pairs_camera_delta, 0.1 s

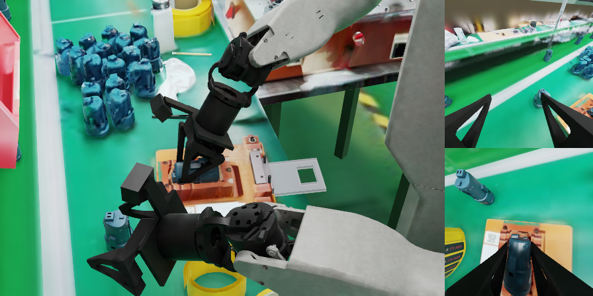R -62 36 999, -48 80 35, -21 -50 84, 39. L -144 115 778, -88 6 48, 34 -64 69, 89. Camera 755, 0 -73 -68

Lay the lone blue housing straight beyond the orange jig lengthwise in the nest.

R: position x=-4 y=+0 z=-3 rotation rx=-0.2 ry=-0.7 rz=+0.9 grip=-4 | L: position x=+1 y=+1 z=+2
